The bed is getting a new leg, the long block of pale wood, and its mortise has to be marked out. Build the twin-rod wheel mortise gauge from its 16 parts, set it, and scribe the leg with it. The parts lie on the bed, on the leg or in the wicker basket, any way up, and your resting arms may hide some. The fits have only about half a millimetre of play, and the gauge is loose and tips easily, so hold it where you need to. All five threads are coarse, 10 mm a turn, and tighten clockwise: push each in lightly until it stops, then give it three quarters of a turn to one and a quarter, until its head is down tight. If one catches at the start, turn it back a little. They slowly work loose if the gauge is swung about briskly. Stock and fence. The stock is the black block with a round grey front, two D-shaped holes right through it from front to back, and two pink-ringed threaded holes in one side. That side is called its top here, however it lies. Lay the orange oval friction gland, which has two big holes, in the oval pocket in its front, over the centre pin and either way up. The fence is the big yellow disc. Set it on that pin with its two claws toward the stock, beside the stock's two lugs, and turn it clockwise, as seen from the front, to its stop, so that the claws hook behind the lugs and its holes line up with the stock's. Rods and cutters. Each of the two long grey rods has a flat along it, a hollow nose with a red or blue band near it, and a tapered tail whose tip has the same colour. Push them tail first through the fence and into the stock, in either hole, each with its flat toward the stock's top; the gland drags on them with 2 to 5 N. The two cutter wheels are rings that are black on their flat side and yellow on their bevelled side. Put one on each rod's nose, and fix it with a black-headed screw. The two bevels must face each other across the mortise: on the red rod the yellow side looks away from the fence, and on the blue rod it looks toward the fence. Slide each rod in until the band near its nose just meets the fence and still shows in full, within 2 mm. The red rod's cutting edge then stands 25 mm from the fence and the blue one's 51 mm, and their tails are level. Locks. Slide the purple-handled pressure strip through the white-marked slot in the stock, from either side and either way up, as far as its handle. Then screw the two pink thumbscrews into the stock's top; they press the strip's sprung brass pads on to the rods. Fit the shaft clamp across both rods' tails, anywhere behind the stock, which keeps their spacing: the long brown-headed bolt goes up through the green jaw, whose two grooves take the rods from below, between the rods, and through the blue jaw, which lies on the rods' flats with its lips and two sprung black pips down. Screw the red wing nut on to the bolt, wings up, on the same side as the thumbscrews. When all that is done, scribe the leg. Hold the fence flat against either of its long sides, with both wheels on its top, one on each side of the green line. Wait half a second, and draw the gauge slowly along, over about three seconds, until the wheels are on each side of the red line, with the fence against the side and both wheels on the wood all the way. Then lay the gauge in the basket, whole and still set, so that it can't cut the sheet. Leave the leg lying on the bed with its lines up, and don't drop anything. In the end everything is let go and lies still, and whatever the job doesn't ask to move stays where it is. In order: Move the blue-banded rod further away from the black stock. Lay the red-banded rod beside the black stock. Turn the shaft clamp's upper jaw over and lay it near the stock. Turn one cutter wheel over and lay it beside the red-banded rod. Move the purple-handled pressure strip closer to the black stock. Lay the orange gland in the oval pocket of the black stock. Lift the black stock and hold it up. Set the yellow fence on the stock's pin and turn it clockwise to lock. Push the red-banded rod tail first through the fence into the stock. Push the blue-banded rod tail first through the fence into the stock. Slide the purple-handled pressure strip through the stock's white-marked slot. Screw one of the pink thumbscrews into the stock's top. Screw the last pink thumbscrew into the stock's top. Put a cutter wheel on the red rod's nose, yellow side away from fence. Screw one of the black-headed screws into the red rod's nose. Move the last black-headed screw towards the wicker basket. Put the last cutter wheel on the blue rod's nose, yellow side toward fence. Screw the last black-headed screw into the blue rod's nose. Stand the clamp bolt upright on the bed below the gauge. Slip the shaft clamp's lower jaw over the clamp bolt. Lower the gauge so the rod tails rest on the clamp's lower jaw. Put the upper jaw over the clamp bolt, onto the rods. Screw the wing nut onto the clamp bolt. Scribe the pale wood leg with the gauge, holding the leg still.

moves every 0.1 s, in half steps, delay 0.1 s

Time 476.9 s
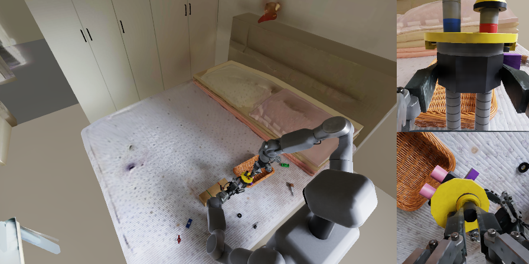C548 R591820435477597497477492403016e670681416 L584836439578500563562514423064e527793312

R499502502475600498490e491494499
R501502503476604497490
R501502503476606497490
R501502503476608497490
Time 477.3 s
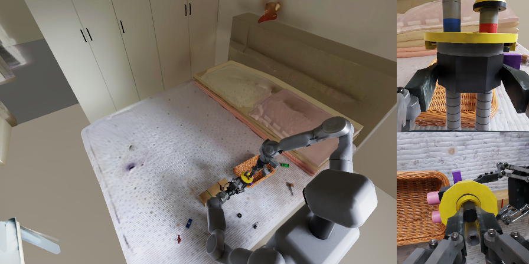C548 R591820435476597497418478447016e670682417 L584836439578500563562513423064e527793312

R501502503476606497490
R500500500500500500490
R500500500500500500490
R501500498491532499490
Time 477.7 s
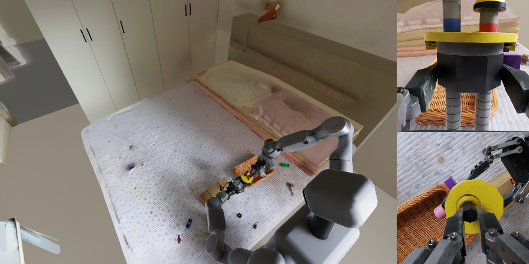C548 R591821435476597498404476488016e669681417 L584836439578501563563513423064e527793312

R500500500498510499490
hold
hold
hold
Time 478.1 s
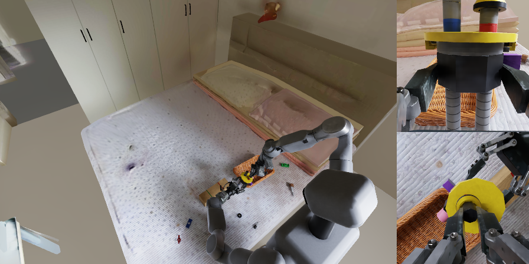C548 R591821435477597498403477497016e669681417 L584836439578501563562513423064e527793312

R499500502504484500490
R499500502506468502490
R500498500503480502490
R500496500
R502492501
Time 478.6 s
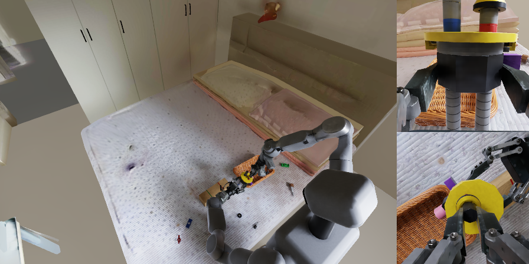C548 R591821435476597498404476483016e669681416 L584836439578500563562513423064e527793312

R502492501
R500492500
R500492500 L497504498
R500494500 L497504498
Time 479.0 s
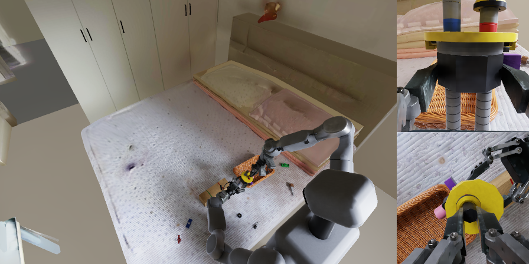C548 R592819435476597498404476483016e670681416 L585835439578500563562514423064e527793312

R497496501 L498504499
R497496501 L497504498
R497496501 L497504498
L498504499
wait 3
R499498502500500500514
R499500502500500500512
R499500502500500500509
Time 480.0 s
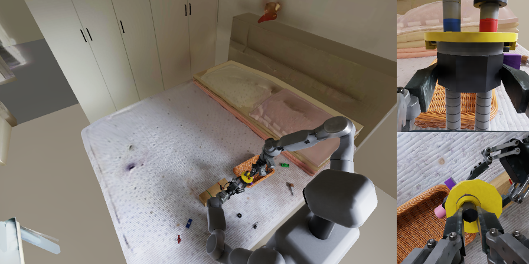C548 R591818435476597497404476483021e671680416 L584836439578501563562513423064e527793312

R504504498 L503490502
R506504499 L504488505
R506504499 L502490504
R504504498 L503492502
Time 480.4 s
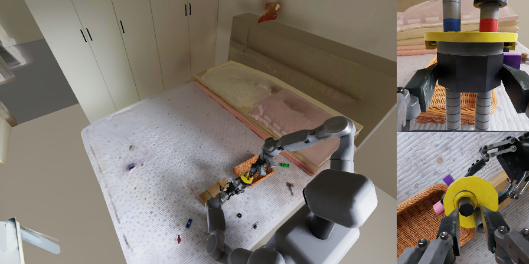C548 R591818435475597497405475483027e671680416 L584837439578501563562513423064e527793312

R504504498 L502496501
R503502499
R503502499
hold
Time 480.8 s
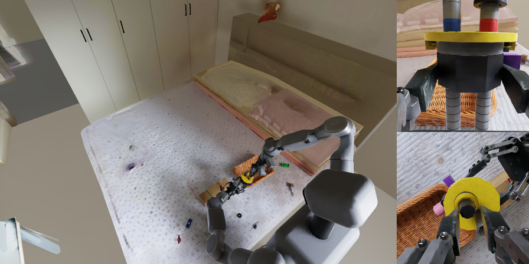C548 R592818435476597497404476483027e671680415 L584836439578501563562513423064e527793312

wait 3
R504480500
R509460501
R507452497
R508456491
R507492467498512499505
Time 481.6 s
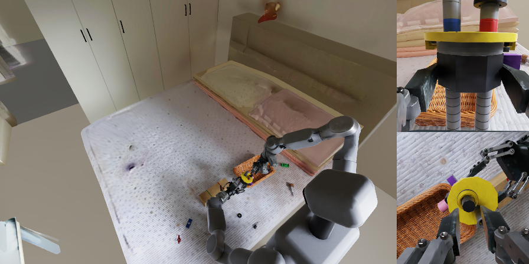C548 R594812434477597497404476483027e674678413 L584836439578501563562513423064e527793312

R503522450495524497505
R505530447492518495500
R504536448493516493500
R500542448494520494500
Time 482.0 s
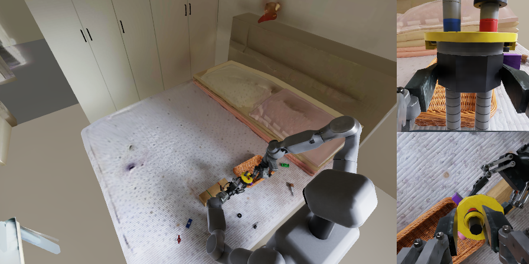C548 R595816426478598497402478498031e674677413 L584836439578501563562513423064e527793312

R503546436493518496500e485528519
R503530454495510497500e496524514
R501530453495512497500
R498538451495520497500
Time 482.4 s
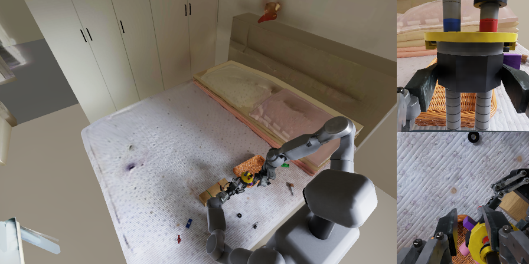C548 R595823417481598496402482511031e671681416 L584836439578501563562513423064e527793312

R501548434492520495500
R500532455495512497500
R500530455495510497500
R499538450495518497500
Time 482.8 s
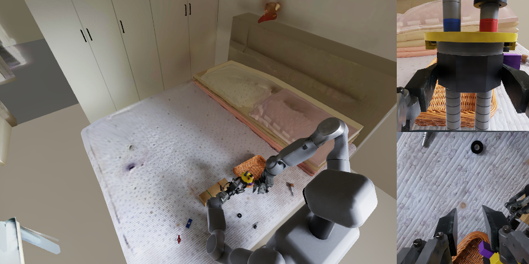C548 R596830408483598495404485522031e667685419 L584836439578501563562513423064e527793312

R502546437494520494500
R503530454496512495500
R500530455495510497500e483538515
R499540450495518497500e479548518
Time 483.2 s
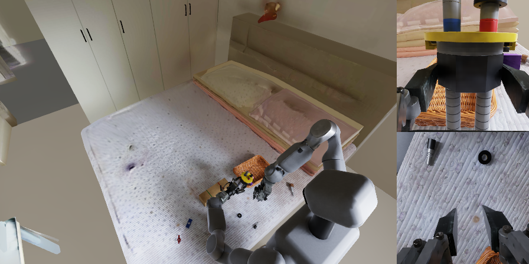C548 R596837399486599494407488535031e661692422 L584836439578501563562513423064e527793312

R501548434493520496500
R501530453495512497500
R501530453496512495500
R498538451496518495500e454540509
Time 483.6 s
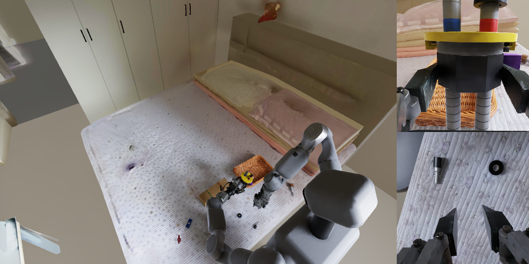C548 R596846389488599493413492548031e656702426 L584836439578501563562513423064e527793312

R501546434494520494500e445548508
R503530462498512496500
R503530462497510498500
R499534464498516496500e455532500
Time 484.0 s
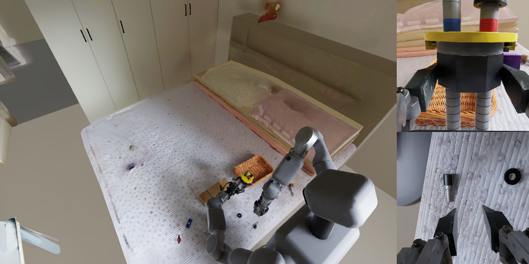C548 R597853380490599492419496558031e648710427 L584836439578501563562513423064e527793312

R502534459496516495500e443524497
R498526473498510496500
R501520479498508496500
R498518489e459502493
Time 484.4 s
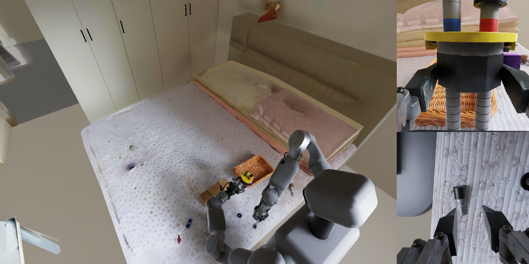C548 R597859373492599491425500567031e641715427 L584836439578501563562513423064e527793312

R497518493e447492490
R499516502
R498514503
R497514498e454492487
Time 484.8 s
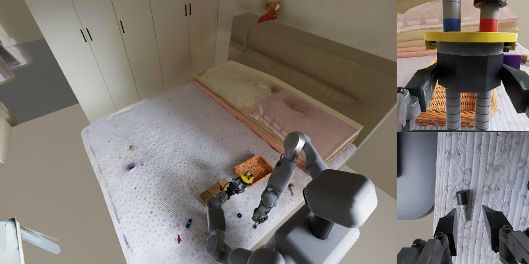C548 R597862371492599491426500567031e634716426 L584836439578501563562513423064e527793312

R498516496e444486484
R500514504
R500508504
R499502502
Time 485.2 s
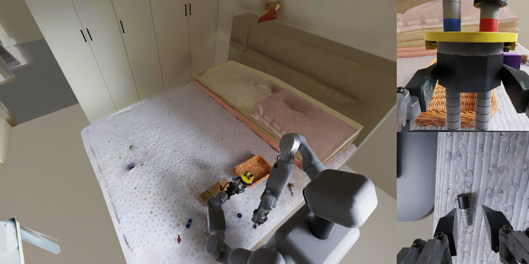C548 R597865370492599491426500567031e627715424 L584836439578501563562513423064e527793312

hold
hold
R501518498502494501500
R502534497502488501500
R506528494500490500500
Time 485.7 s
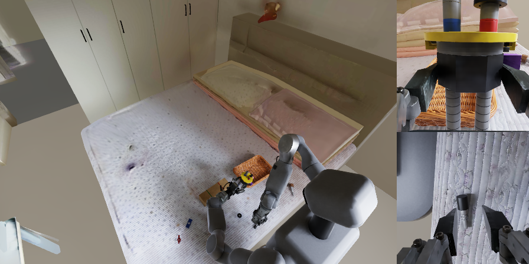C548 R596867370492599491424499565031e626717424 L584836439578501563562513423064e527793312

R507524497498492499500
R504526498500492500500e475514491
R503526499501494498500e477516492
R504520498501494498500
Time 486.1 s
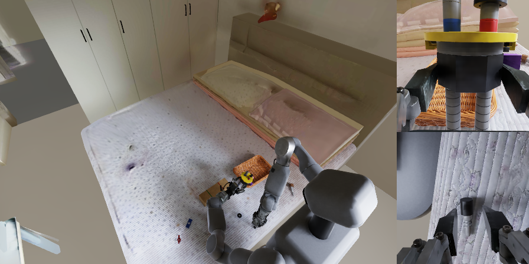C548 R597872369492599490420500560031e622720422 L584836439578500563562513423064e527793312

R500516500
R500516500
R498516499
R498516499
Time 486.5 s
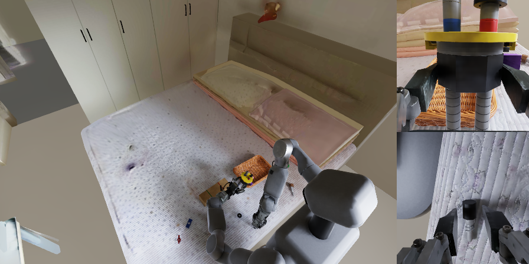C548 R598876369493599490419500559031e620723422 L584836439578500563562513423064e527793312

R498514499
R497508501500500500468
R497502501500500500468
R497500501500500500479
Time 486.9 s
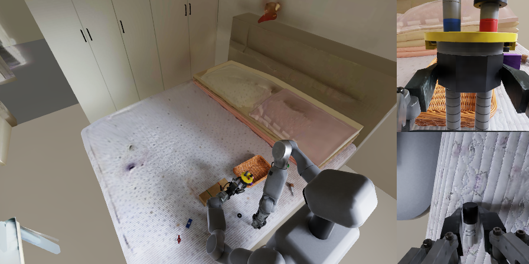C548 R598878369493599490419500559018e620725421 L584836439578500563562513423064e527793312

R497500501499500502485e508504503
R497500501499500502485e508504503
R500500500500500500485
hold
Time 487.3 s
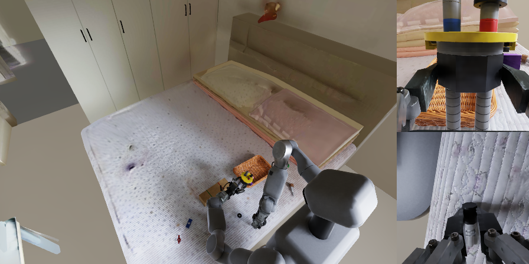C548 R598878369493599490419500559016e620725422 L584836439578500563562513423064e526793312

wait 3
R500488500 L477480495498502499490
R500474500 L455460488
R499466502 L443450490
R500466507 L446452487500500500490
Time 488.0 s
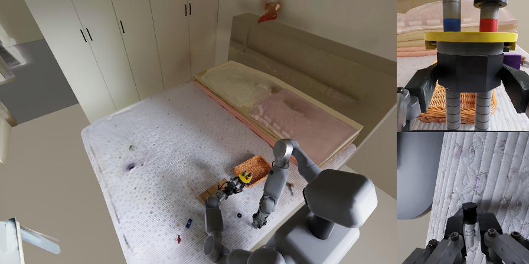C548 R598875368493599490419500558016e621723422 L578832437578501563562512423064e522792309

R504464509 L450454482
R504464512 L444458484
R513470527500490500490 L440464486499502502490
R520474543500480500490 L440468483
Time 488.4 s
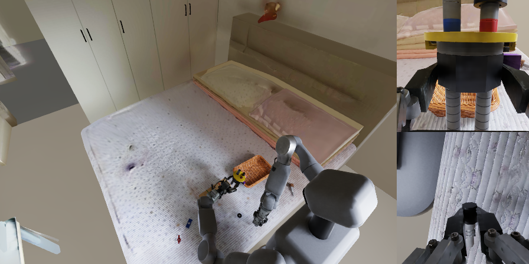C548 R598868370493599489418500557016e623716423 L567824434578501562562511422064e515789304

R523476553503478499490 L437468484e486494481
R521480553503478499490 L432476483e490498482
R518484554502476501490e519462500 L430482484
R514486556502476501490e523468501 L430488484
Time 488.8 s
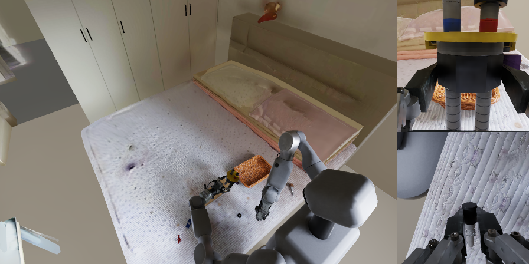C548 R602864379495599488409500542016e624707422 L555819430579502561561511421064e512787301

R511488554503478499490 L428494483
R506490554503476499490 L426498482503498499490
R505490548502476501490 L428504483
R504492550502476501490e514482500 L425514483
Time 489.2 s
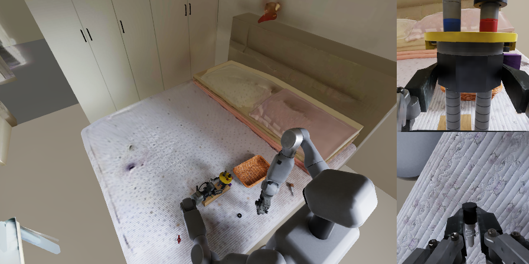C548 R604862388496599487403499524016e626701421 L542818426579501561561512422064e509784301

R501492548501474498490e515488502 L425518483502496501490
R496494544502478501490 L430520487
R489494547502474501490 L462512493
R491496551500466500490 L485502502
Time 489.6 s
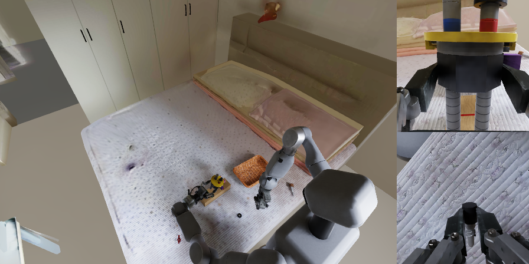C548 R604861396499599487400499505016e627699421 L529821423578500563562513423064e508783304

R481498557502462501490e497498498 L499496502
R480502554504464500490e501506503
R471506543502466501490
R470508536500464500490
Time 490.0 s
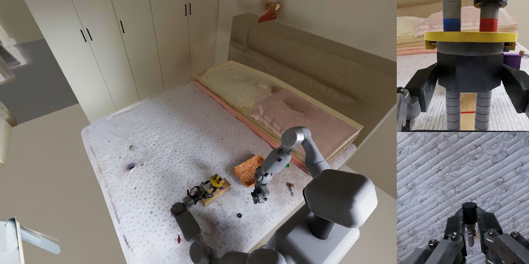C548 R601861406502599488403499478016e625699420 L528821423578501563562513423064e508782304

R461510535502462501490e487522501
R458514533500464500490e496528507
R450518523499466502490
R444520521501464503490
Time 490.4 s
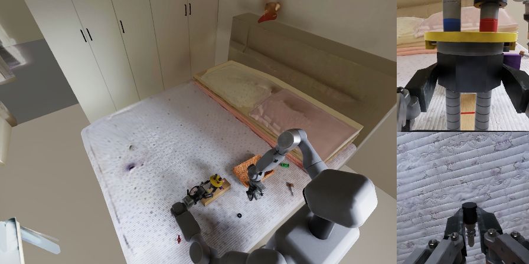C548 R594864413506599489413500451016e622703420 L528821423578500563562513423064e508782304

R444524510500464500490e478544501
R449526506500470500490e492550505
R456524498499480502490
R475526498499492502490
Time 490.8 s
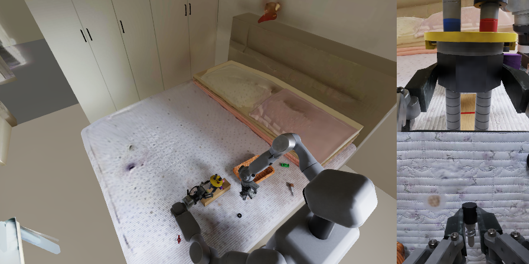C548 R584868415508599491427500432016e618711420 L528821423578500563562513423064e508782304

R488526497e511538509
R497524498e522538514
R496520495
R495516497
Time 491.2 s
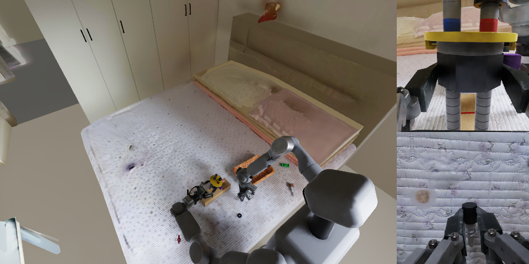C548 R581873415507599491428499430016e619717421 L528821423578500563562513423064e508782304

R498512499 Le494492506
R498512499e516522508 Le494492506
R498512499e521526508 L502506501
R499512497 L502504501
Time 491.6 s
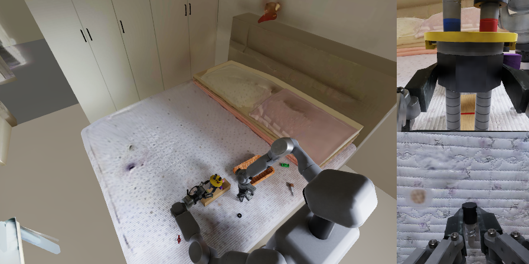C548 R581876415508599491428499430016e620721421 L528821423578500563562513423064e508782304

R499508497
R501504498
hold
hold
